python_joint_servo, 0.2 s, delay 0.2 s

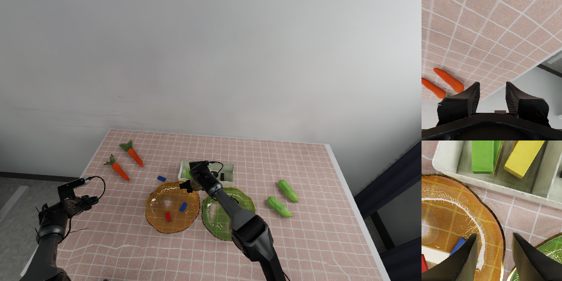R joints 41 131 -121 -6 67 26, 418 35 88, 25 13 -96, 29 -96 -5, 35. L joints 35 75 -45 -7 30 8, 281 468 142, 50 28 -82, -50 86 -1, 36. Camera -41 -44 903, 68 3 -73, 7 -100 3
right.servo_j([0.717, 2.294, -2.117, -0.099, 1.173, 0.449])
right.gripper.move(0.035)
left.servo_j([0.606, 1.306, -0.790, -0.128, 0.525, 0.140])
left.gripper.move(0.036)

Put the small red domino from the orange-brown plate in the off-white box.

right.servo_j([0.828, 2.295, -2.107, -0.102, 1.177, 0.465])
right.gripper.move(0.036)
